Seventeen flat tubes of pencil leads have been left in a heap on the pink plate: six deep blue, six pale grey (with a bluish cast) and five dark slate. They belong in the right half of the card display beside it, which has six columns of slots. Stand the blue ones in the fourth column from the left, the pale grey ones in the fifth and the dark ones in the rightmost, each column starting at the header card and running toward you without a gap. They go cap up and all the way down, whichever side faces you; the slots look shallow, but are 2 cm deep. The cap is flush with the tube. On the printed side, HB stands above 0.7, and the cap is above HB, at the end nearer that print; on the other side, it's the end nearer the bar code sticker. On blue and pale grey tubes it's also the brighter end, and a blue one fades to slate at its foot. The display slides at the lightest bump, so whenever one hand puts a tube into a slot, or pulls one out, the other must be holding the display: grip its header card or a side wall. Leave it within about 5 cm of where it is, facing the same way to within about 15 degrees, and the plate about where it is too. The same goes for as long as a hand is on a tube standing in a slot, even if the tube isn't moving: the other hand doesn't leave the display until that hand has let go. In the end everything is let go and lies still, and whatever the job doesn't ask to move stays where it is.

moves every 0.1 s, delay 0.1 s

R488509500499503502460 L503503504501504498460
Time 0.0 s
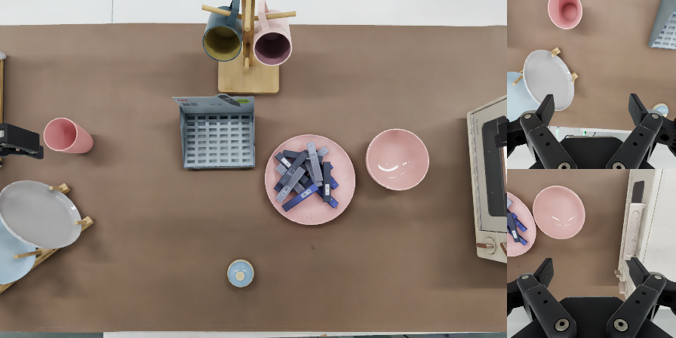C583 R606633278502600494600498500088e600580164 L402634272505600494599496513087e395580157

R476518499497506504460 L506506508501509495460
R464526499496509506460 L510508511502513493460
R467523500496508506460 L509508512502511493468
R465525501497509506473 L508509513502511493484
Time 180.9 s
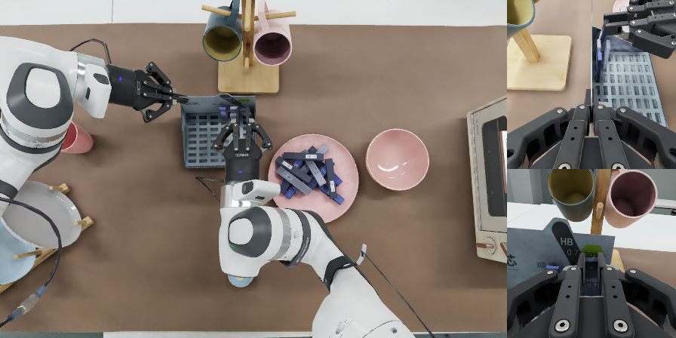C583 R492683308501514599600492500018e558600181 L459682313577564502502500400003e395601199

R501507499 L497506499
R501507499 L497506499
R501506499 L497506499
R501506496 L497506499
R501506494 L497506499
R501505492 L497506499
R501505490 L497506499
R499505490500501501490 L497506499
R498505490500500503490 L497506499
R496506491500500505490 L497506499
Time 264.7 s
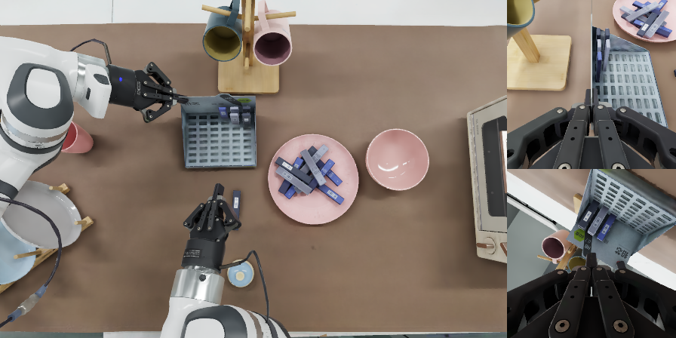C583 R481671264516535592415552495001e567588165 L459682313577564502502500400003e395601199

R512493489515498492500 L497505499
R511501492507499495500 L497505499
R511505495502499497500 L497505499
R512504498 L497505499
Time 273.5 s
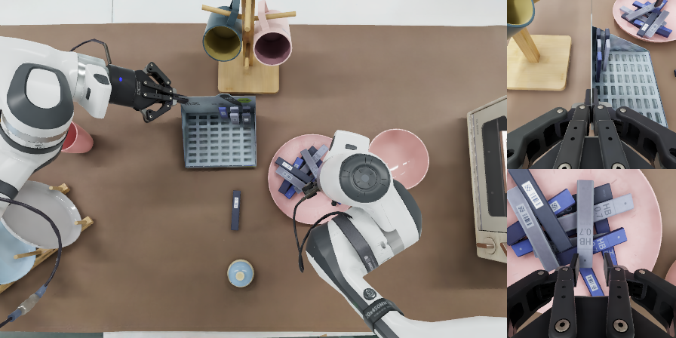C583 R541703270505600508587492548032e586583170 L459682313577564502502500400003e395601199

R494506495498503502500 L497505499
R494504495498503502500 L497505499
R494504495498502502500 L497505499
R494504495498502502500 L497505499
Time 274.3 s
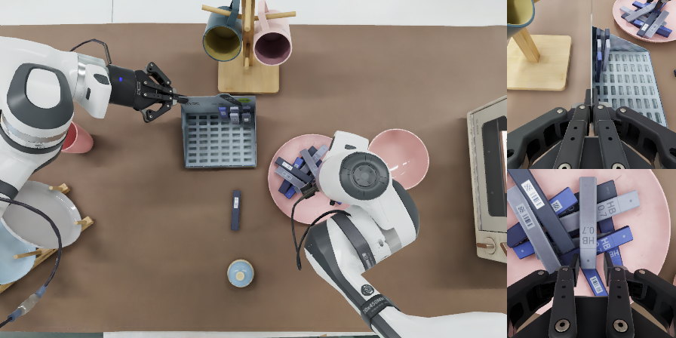C583 R540705269503600507589494546032e585584171 L459682313577564502502500400003e395601199

R498499499 L497505499
R498499499 L497505499
L497505499
L497505499
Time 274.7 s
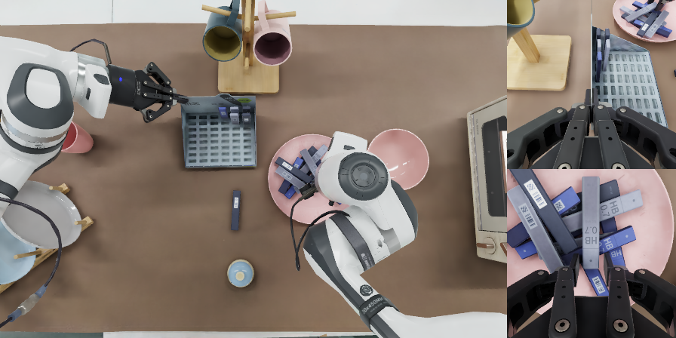C583 R540705269503600506589495546032e585584171 L459682313577564502502500400003e395601199

L497505499
L497505499
R501499500501500500469 L497505499
R501499500500500500469 L497505499
R501499500500500500469 L497505499
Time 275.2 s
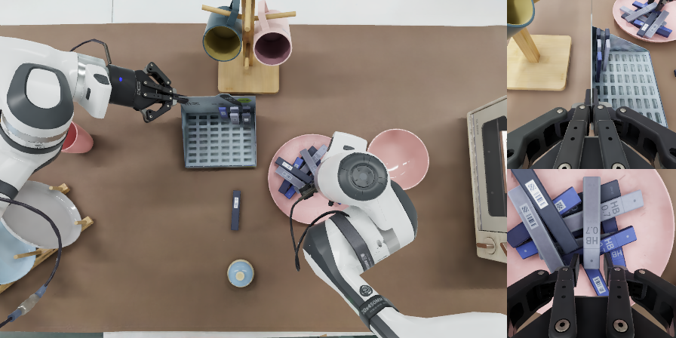C583 R540705269503600506589495546025e585584171 L459682313577564502502500400003e395601199

R501499500500500500483 L497505499
R501499500500500500483 L497505499
R501499500500500500483 L497505499
L497505499
L497505499
L497505499
L497505499
R501488500 L497505499
R501478500 L497505499
R498465499502496499490 L497505499
R496455497503491498490 L497505499
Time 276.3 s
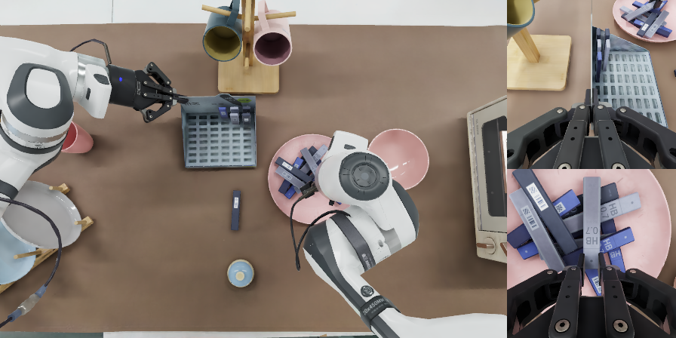C583 R540703269502600507589495546018e585584170 L459682313577564502502500400003e395601199

R492459495505484497490 L497505499
R490467494507478495490 L497505499
R490478494509474492490 L497505499
R491487494510473490490 L497505499
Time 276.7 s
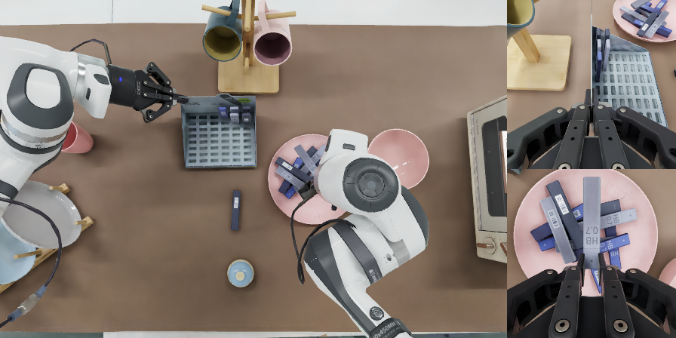C583 R536692270501599512582492556018e587581165 L459682313577564502502500400003e395601199

R491491494510472490490 L497505499
R491492494511472490490 L497505499
R491491495511472489490 L497505499
R491490494511472489490 L497505499
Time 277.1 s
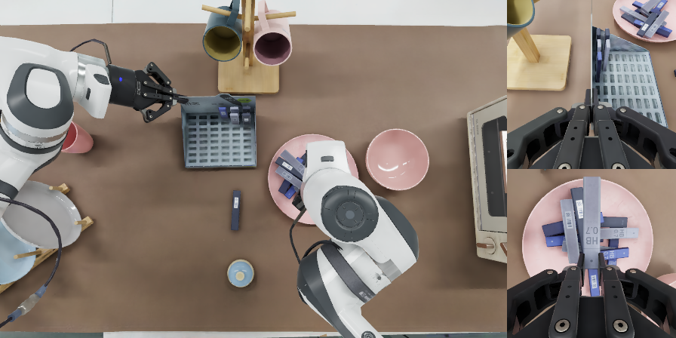C583 R531689269504597522565481574018e588581162 L459682313577564502502500400003e395601199

R491490494511472488490 L497505499
R491490494511472488490 L497505499
R490490494511472487490 L497505499
R490490494510472486490 L497505499
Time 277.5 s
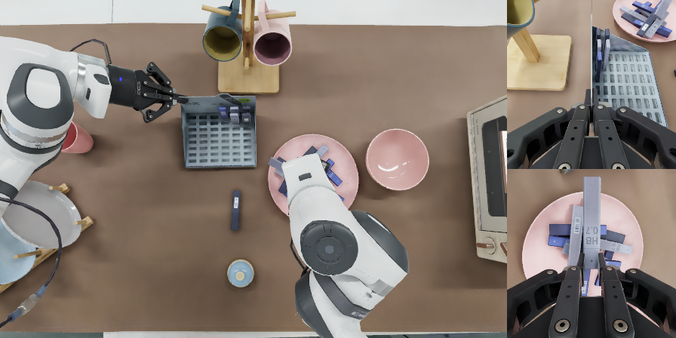C583 R526688268507594532542468585018e588580160 L459682313577564502502500400003e395601199

R490490494510473486490 L497505499
R489490495510473485490 L497505499
R489490496511474485490 L497505499
R489490495511474484490 L497505499
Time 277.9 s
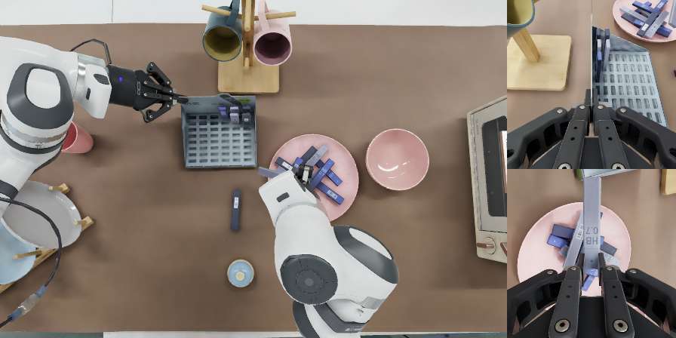C583 R522686267509590542515457589018e587580158 L459682313577564502502500400003e395601199

R489490495510474483490 L497505499
R489489495510474483490 L497505499
R489489496510475482490 L497505499
R489489496510476481490 L497505499
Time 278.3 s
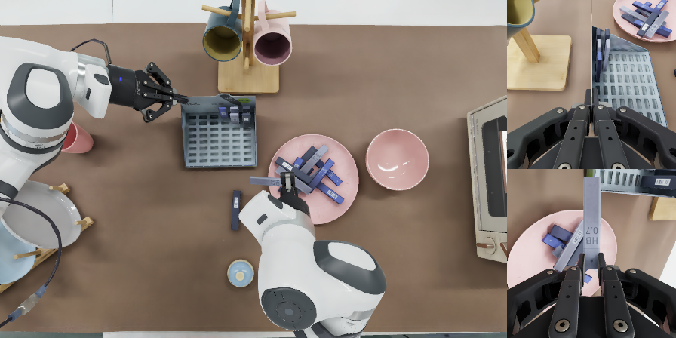C583 R517684266510585552488449585018e587580157 L459682313577564502502500400003e395601199

R489489496510476480490 L497505499
R489489496510477479490 L497505499
R489489497510478478490 L497505499
R489489497510478478490 L497505499
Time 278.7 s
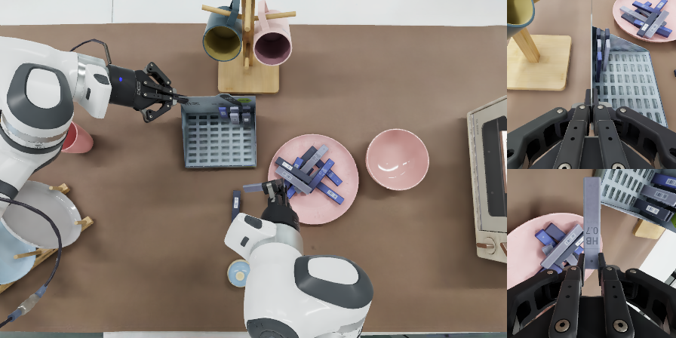C583 R512682265511578561461446575018e586580157 L459682313577564502502500400003e395601199

R488489499509479477490 L497505499
R487490500509479477490 L497505499
R486490501510480476490 L497505499
R485490502510480476490 L497505499
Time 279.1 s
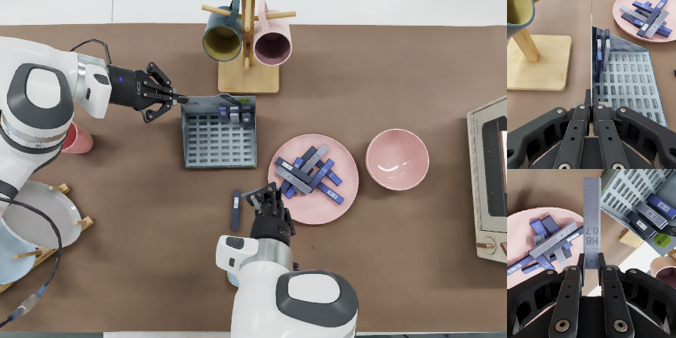C583 R509680263513571569438451561018e585580156 L459682313577564502502500400003e395601199

R483491503510481475490 L497505499
R481492503510481475490 L497505499
R480493505510482475490 L497505499
R478492506510482475490 L497505499
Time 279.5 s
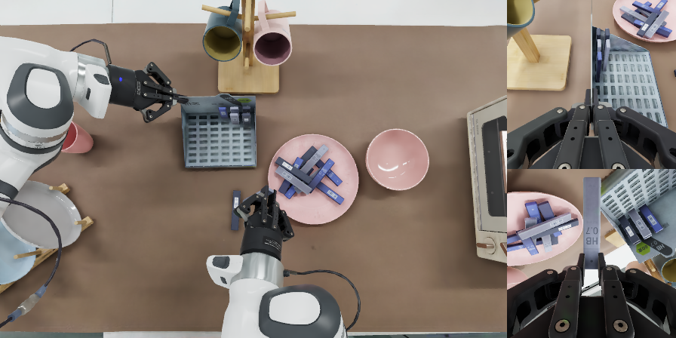C583 R506678262514563577419463545018e584580155 L459682313577564502502500400003e395601199

R477492507509483474490 L497505499
R476491507509484474490 L497505499
R475491507510484473490 L497505499
R474491507510485473490 L497505499
